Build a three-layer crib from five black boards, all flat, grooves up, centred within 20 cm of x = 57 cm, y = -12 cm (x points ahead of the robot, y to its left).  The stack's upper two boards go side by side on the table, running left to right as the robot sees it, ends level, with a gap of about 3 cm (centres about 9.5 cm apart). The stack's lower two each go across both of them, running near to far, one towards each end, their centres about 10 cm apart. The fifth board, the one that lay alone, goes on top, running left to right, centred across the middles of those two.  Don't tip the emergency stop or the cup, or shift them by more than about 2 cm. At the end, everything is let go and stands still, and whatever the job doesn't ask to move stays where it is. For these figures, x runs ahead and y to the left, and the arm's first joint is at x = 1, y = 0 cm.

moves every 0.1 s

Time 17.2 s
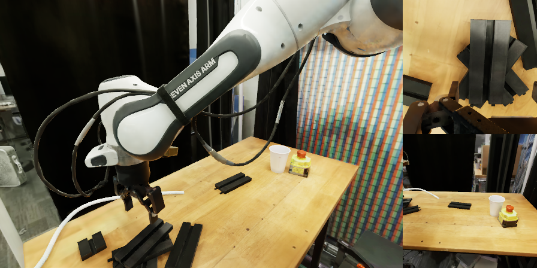C521 R458598350501600500585499447084e567487329

R500536497500502500500
R498547496500502501500
R497548497
R497544498
R497533500
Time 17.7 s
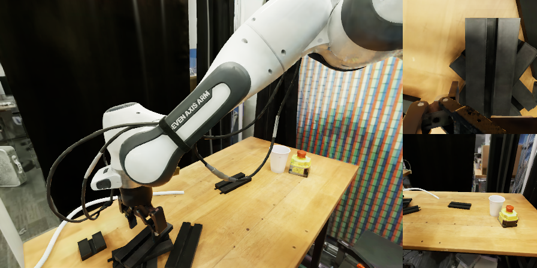C521 R459613349503600498584497446084e563493333

R497524500502500503500
R497515501502500503500
R497510501502500503500
R498506501502500502500
R498504501503500502500
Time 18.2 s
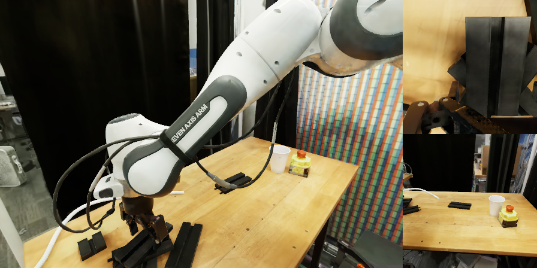C521 R459618349502600498584497446084e561495334

R498503501503500502500
R498502501503500502500
R498502501502500502500
R498502501502500502500
hold
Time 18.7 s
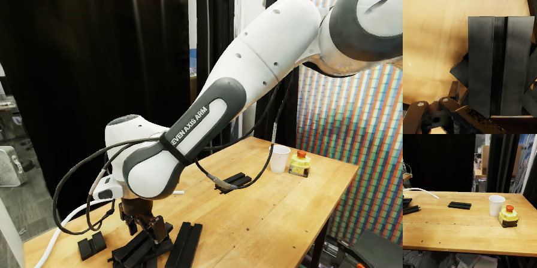C521 R458619350501600499584499446084e560495333

hold
R502500499
R503498500
R503497500
R502497500
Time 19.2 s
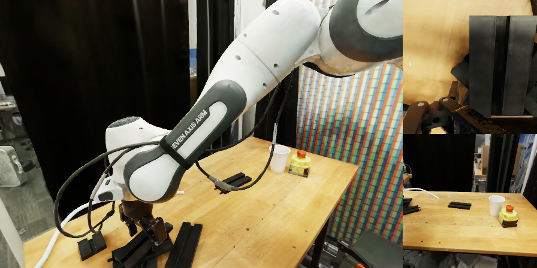C521 R458619350501600500584500446084e560495332

R502497499
R501498499
hold
hold
hold
hold
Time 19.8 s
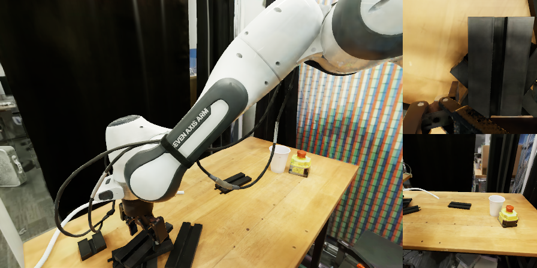C521 R458619350501600501584500446084e561494332

R500500499499500500460
R500500499499500500460
R500500500499500500460
R500500500500500500460
R500501500500500500460
